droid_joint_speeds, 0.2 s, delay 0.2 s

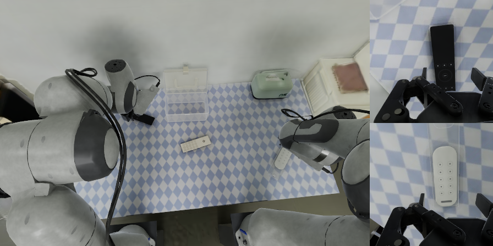R joints -22 0 -11 -161 0 161 10, 309 -448 56, -1 2 -100, 70 71 1, 88. L joints 1 23 -4 -126 3 149 -64, 552 222 56, 0 0 -100, -84 54 0, 78. Camera 74 35 950, 41 -4 -91, -9 -100 0

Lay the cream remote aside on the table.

[-0.01, 0.18, -0.01, 0.44, 0.23, -0.38, 0.33, 0.00, 0.04, -0.21, -0.15, -0.29, 0.02, 0.07, 0.53, 0.11]
